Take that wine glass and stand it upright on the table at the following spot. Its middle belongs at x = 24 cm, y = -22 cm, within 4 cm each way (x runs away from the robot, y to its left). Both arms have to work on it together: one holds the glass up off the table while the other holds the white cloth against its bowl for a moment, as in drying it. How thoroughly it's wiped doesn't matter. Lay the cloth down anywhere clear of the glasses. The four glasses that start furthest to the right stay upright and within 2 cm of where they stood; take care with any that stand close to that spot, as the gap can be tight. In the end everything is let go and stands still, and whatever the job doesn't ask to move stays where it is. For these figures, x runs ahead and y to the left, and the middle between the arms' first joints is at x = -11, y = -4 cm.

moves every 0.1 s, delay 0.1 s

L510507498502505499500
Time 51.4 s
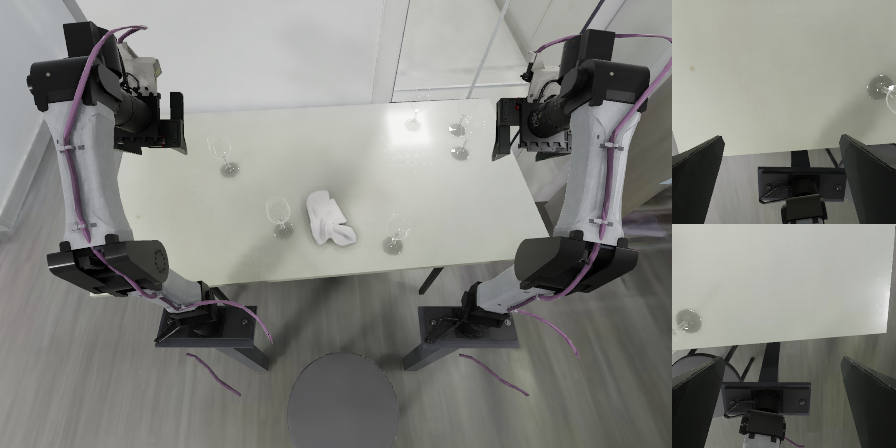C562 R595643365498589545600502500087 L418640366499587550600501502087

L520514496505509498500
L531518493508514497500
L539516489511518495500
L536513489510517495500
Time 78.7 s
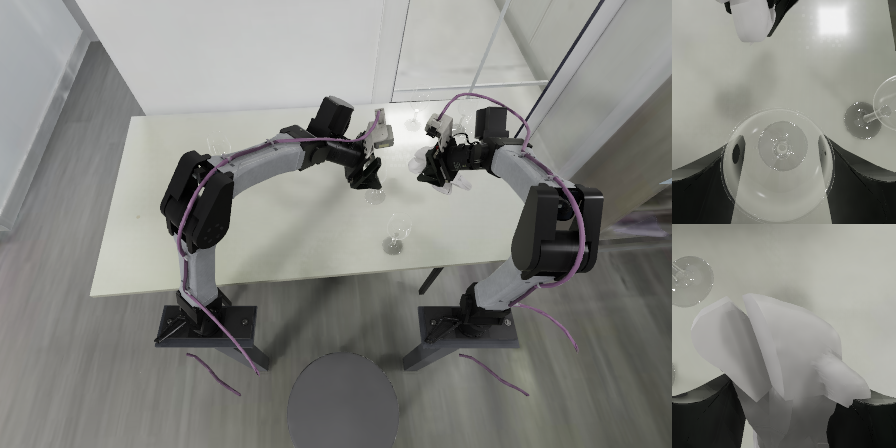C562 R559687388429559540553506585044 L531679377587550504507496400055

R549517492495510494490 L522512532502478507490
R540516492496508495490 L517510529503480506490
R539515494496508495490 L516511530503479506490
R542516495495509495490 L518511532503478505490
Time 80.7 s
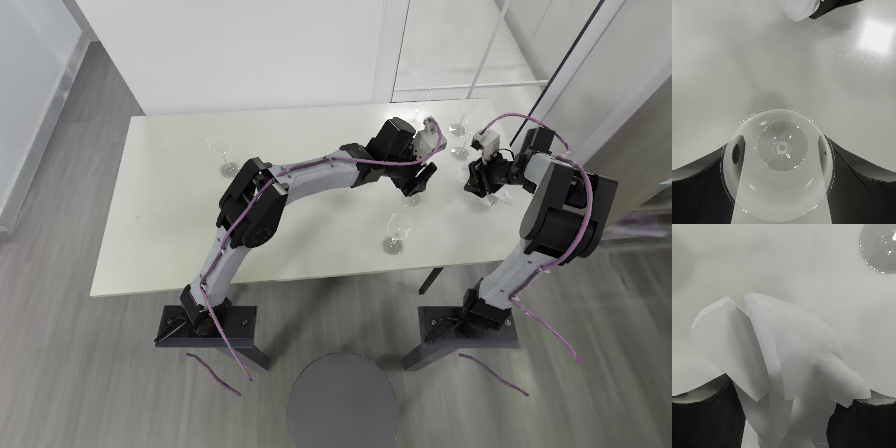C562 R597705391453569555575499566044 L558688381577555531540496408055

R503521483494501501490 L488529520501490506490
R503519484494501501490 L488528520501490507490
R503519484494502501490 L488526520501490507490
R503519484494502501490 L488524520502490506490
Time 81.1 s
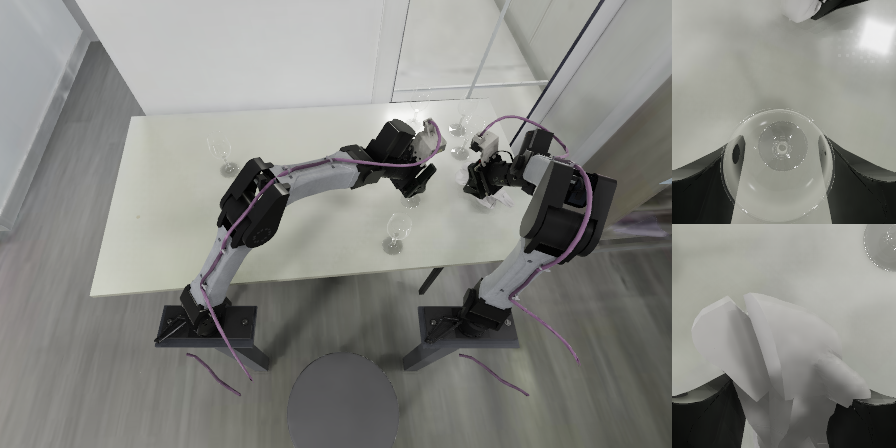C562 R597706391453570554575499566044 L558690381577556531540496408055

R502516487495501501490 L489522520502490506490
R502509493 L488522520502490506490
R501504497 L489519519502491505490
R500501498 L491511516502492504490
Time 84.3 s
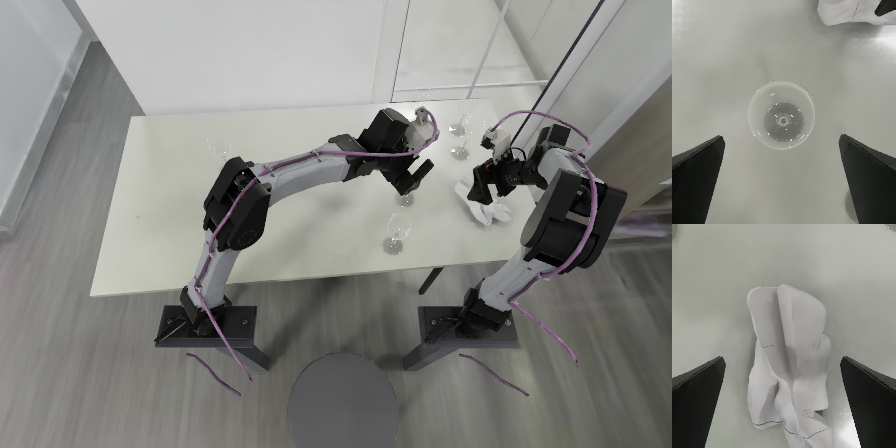C562 R599697383453574548577508563087 L549679382571559539548500412086

R503479507506498498500 L490494496
R502484507506499499500 L493500498
R501485506505499499500 L494500499
R501485506505499499500 L494500499
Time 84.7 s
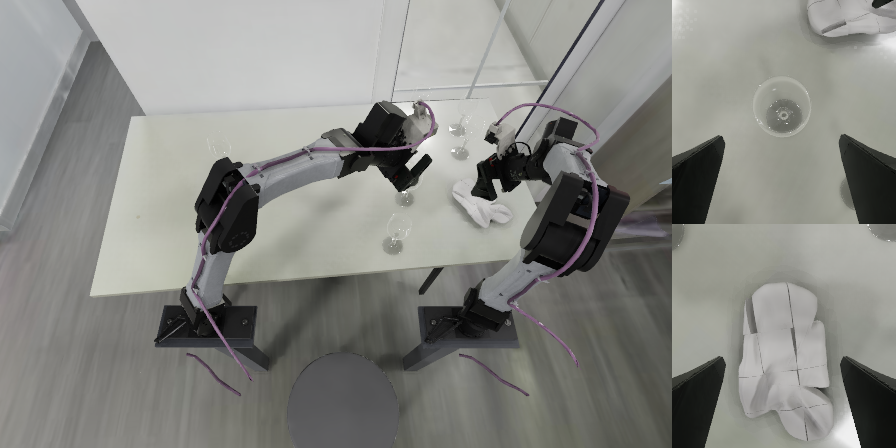C562 R600694383453574548576507564087 L548676381571558539547500412086

R501485506505499499500 L494500499
R501487506505499499500 L495499498
R500491503504500499500 L496498498
R500495502 L498496498
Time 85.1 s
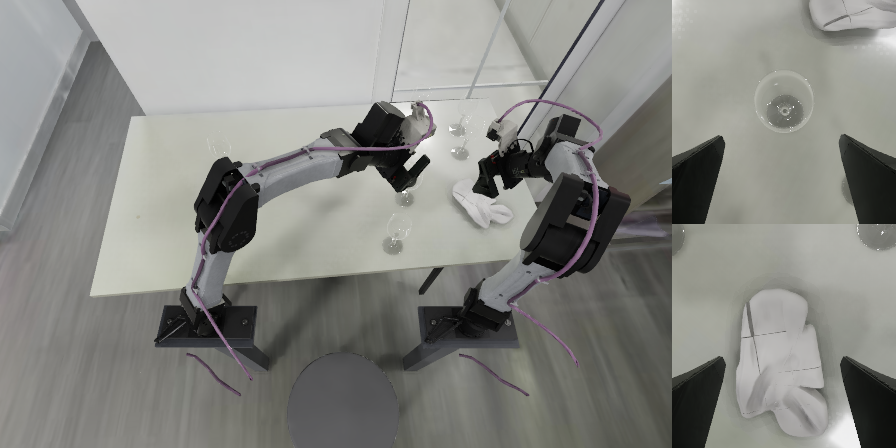C562 R600691384453572551576504565087 L547677381571560538547500412086

L499495499
L499497500
hold
hold
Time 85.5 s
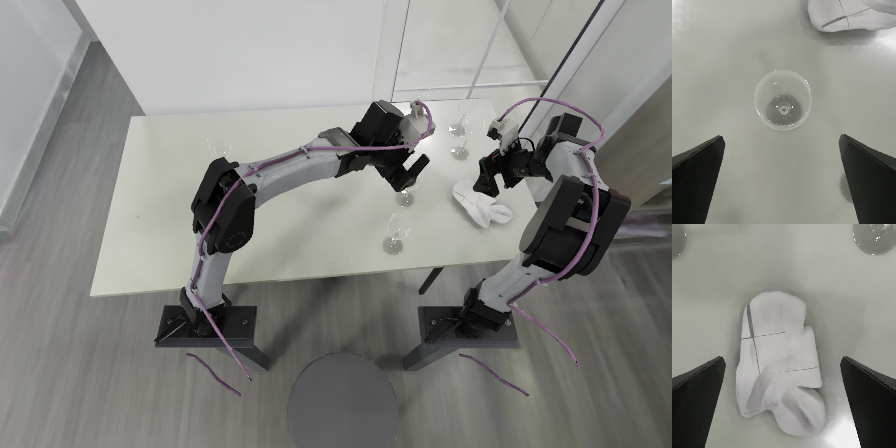C562 R600690385453572552576503565087 L546675380571559538547500412086

hold
R500502499
R499502499
R499502499
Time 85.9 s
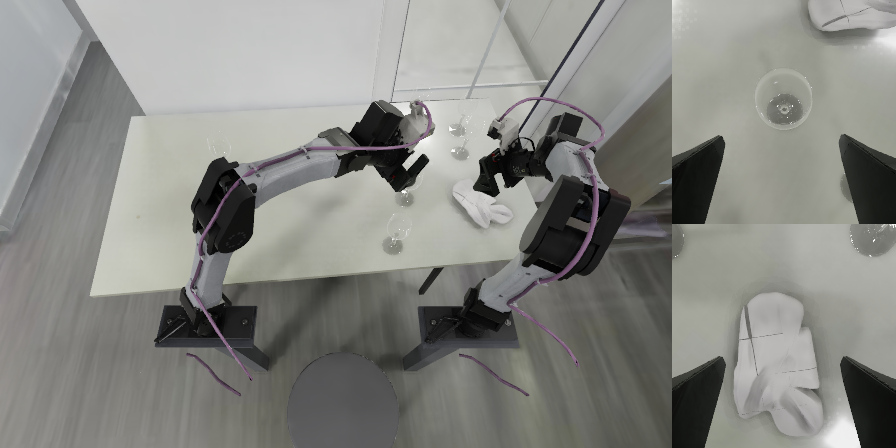C562 R600689385453572552576502565087 L546675380571559538547500412086

R499502499
R499502498
R499502498
R499502498
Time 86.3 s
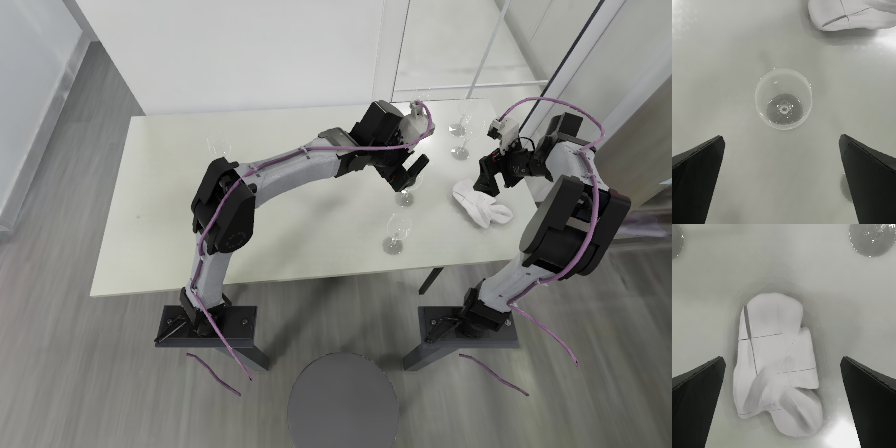C562 R600689385453572552576502565087 L546676380571559538547500412086

R499502498
R499502498
R499502499
R500502499
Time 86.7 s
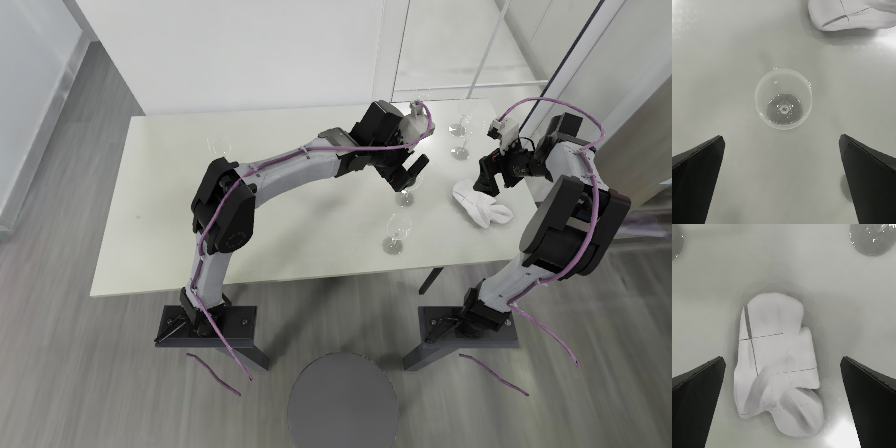C562 R600690385453572552576503565087 L546676380571559538547500412086

hold
hold
hold
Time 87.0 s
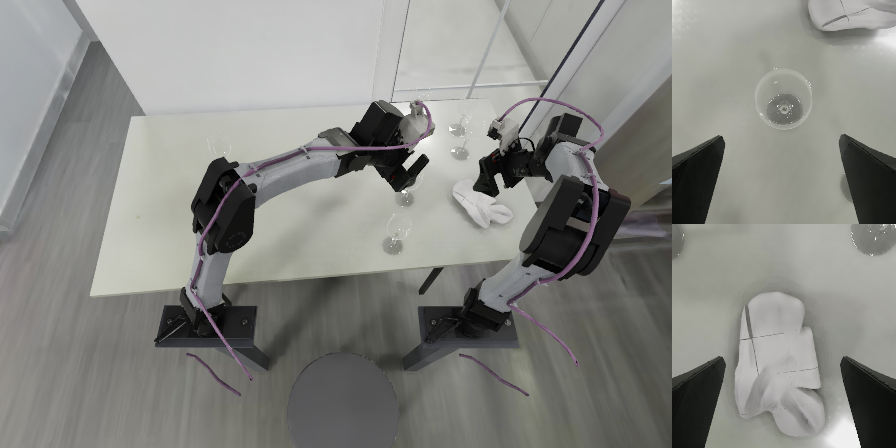C562 R600690385453572552576503565087 L546676380571559538547500412086

hold
hold
hold
hold
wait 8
done
